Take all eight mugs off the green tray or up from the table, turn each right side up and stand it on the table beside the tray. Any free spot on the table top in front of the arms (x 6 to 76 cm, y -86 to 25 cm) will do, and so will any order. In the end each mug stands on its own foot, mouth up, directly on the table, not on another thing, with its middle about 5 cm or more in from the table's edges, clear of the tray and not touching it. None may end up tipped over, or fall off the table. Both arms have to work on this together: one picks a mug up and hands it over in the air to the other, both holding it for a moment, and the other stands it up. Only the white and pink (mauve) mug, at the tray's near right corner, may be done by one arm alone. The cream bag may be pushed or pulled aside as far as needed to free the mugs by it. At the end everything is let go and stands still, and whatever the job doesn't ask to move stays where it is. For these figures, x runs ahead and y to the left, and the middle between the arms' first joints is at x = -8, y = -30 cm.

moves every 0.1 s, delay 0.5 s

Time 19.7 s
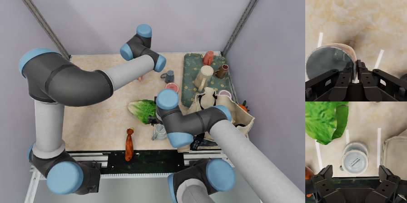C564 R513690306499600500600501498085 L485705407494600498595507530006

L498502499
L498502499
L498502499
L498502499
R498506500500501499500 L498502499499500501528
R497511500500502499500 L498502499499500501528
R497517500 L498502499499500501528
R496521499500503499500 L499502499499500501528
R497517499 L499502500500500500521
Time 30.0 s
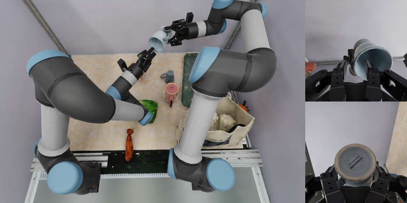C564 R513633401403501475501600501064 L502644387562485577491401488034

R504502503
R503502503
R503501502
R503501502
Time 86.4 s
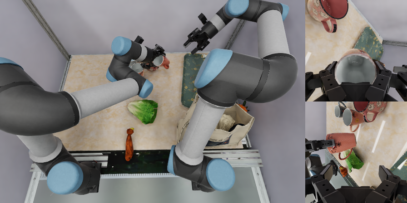C564 R548656399435569468566572522085 L511668393554577535564436542066

R519513494509504476500 L492524500485500524490
R519513495508505476500 L492524500486500524490
R519513495508505477500 L492524500487500522490
R519513495508505477500 L492524500487500521490
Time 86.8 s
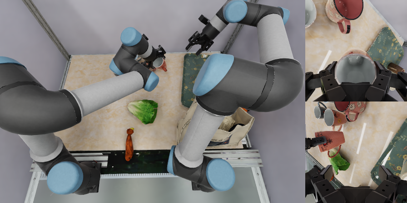C564 R553660398449583476579556524085 L509673393538589525575455548066

R519513494508504477500 L492524500489500517490
R519513494508504478500 L492524500491500515490
R519513494508504479500 L493524500492500512490
R519513494506503483500 L493524500494500509490
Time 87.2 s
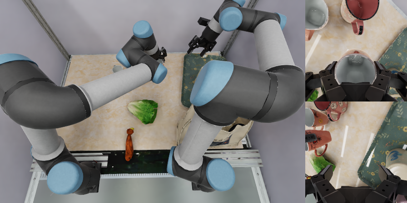C564 R559663397468594486591535524085 L508680393517598511582479553066

R518513494505502487500 L494524501496500506490
R518513494503502491500 L494524501498500503490
R518513494503501493500 L494524501
R518513494502501494500 L494525501
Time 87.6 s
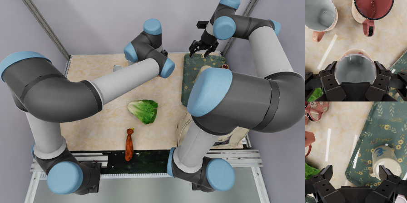C564 R563666396483598493596518523085 L506685393505600504584493554066

R518512494502501495500 L493525501
R518512494502501495500 L493525501499499501490
R517511494501501496500 L492523501
R515510495501501496500 L492521501
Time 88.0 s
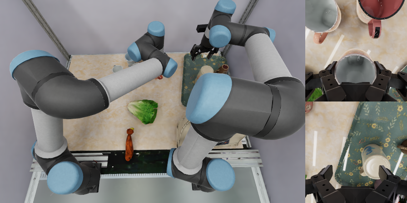C564 R568669395494600497597507522085 L506690393501600501584499554066

R514509495501501497500 L493519501
R513508495 L493518501
R512508496 L494517500
R511507496 L494516500
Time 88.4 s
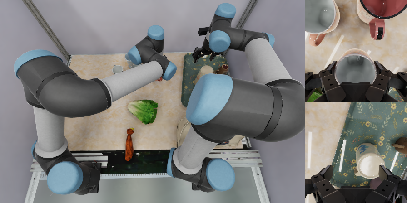C564 R572672394498600499598502521085 L505696393501600501584499554066

R510507496 L494515500
R509506496 L494513500
R508506497 L494512500
R507505497 L494511500
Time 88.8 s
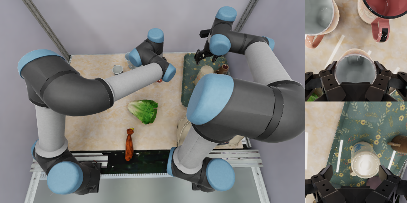C564 R575674393500600500598500521085 L505700393501600500584499554066

R507505497 L494510500
R506504497 L494510500
R506504497 L495509500
R505504498 L495509500
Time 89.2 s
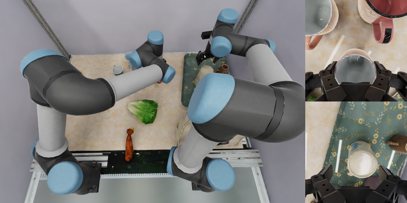C564 R577675393500600500598500521085 L505702393500600500584499554066

R505504498 L495508499
R504504498 L495508499
R504504498 L494507499
R504504498 L494507499
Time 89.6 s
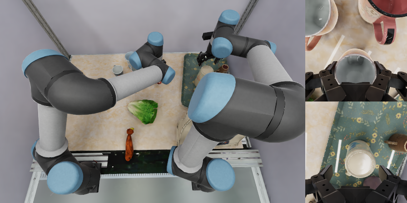C564 R579676392500600500598500521085 L504704394500600500584499554066

R504504498 L495507500
R504504498 L495507500
R504504498 L495507500
R504505498 L495507500
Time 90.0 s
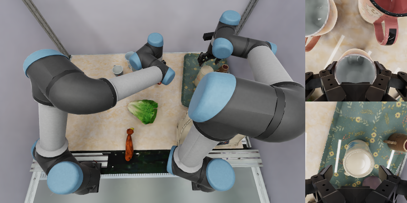C564 R580677392500600501598500521085 L504706394500600500584499554066

R504505498 L494507500
R504505498 L494507499
R503505498 L494506499
R503504498 L494505499
